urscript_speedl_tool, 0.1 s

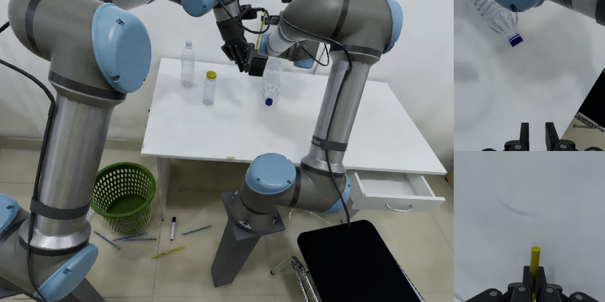R 238 494 1186, -53 34 78, 84 6 54, 7. L 138 517 824, 47 88 -12, 64 -43 -63, 19. Camera 1478, 11 76 64, 99 -15 0

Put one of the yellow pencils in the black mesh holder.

speedl(in_tool([-0.049, 0.001, 0.014, 0.00, 0.00, 0.00]), a=5) # right
rq_move(255) # right
speedl(in_tool([0.000, 0.000, 0.000, 0.00, 0.00, 0.00]), a=5) # left
rq_move(202) # left
